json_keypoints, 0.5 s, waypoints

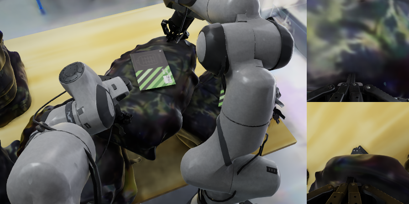R 547 -624 366, 29 23 -93, -84 -41 -36, 0. L 377 -203 376, -7 -31 -95, -89 -41 20, 0. Camera -77 119 1252, 41 -43 -81, -72 -69 0
{"right": {"points": [512.4, -651.6, 477.2, 555.5, -619.8, 369.4, 538.6, -627.9, 362.1]}, "left": {"points": [385.7, -165.8, 489.7, 368.0, -206.8, 377.9, 385.8, -198.6, 373.9]}}

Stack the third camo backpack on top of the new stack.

{"right": {"points": [437.4, -672.4, 482.4, 481.1, -633.9, 377.0, 463.7, -640.6, 369.2]}, "left": {"points": [387.1, -245.6, 502.4, 366.8, -290.6, 392.6, 385.4, -284.3, 388.4]}}
